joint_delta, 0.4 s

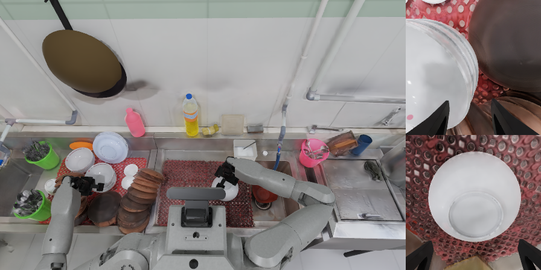R joints -61 -54 82 117 23 -3 83, 449 -143 397, 1 1 -100, 49 87 1, 88. L joints -37 57 38 -104 -25 -10 78, 380 634 414, 24 -2 -97, -97 5 -24, 45. Camera -94 -37 1651, 57 3 -82, 2 -100 -2

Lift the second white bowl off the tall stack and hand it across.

R500500500500500500500501 L525530432539495514472455
